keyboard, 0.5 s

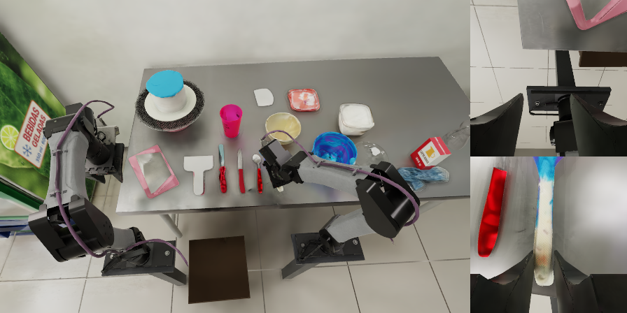R 155 854 410, -6 89 44, 93 -10 34, 20. L -380 710 349, -1 99 13, 100 0 7, 50. Camera 890, 0 86 52, 100 0 0

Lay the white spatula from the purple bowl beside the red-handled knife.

R> a6 f9 w6 k3 e7 j2 x20 L> x1
